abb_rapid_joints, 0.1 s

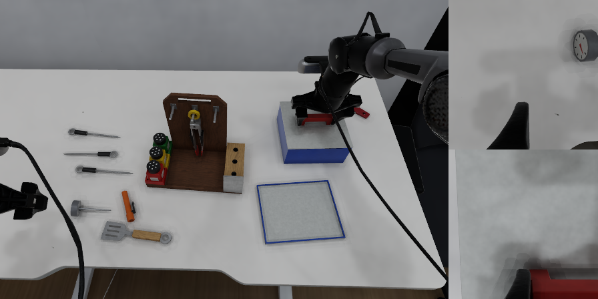R joints 12 131 -95 -2 48 10, 471 -216 86, 17 0 -99, 5 -100 0, 72. L joints 17 68 -24 -10 30 26, 216 348 158, 34 -1 -94, -1 -100 1, 80. Camera 9 -10 634, 56 1 -83, 2 -100 0
T_ROB_R: MoveAbsJ [11.7,130.5,-95.1,-1.6,48.0,9.9], vmax, fine, tool0;
T_ROB_R: g_MoveTo 72.0;
T_ROB_L: MoveAbsJ [16.8,68.0,-24.5,-10.4,30.4,26.0], vmax, fine, tool0;
T_ROB_L: g_MoveTo 79.7;

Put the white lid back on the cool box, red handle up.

T_ROB_R: MoveAbsJ [11.5,130.4,-94.3,-1.2,46.9,9.6], vmax, fine, tool0;
T_ROB_R: g_MoveTo 31.5;
T_ROB_L: g_MoveTo 79.9;
